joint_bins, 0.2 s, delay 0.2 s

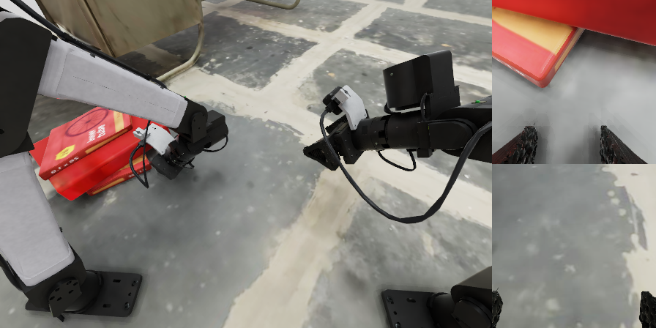R joints 24 76 43 -12 -20 -17, 304 -131 127, 47 58 -67, 76 -65 -2, 93. L joints -33 114 65 -53 -41 -106, 303 264 17, 22 63 -75, 93 -37 -3, 45. Camera -17 7 462, 60 6 -80, 6 -100 -3

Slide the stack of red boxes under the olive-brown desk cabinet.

128 128 128 128 128 128 255 133 119 115 138 126 137 150
